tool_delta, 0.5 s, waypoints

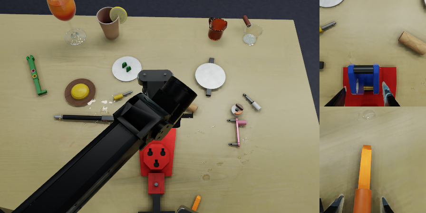R 74 733 15, 32 68 66, 90 0 -44, 36. L -10 616 270, -1 87 50, 100 1 0, 39. Camera 746, 0 91 42, 100 0 0

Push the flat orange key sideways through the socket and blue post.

R500501501500500500499 L502500479499502499502
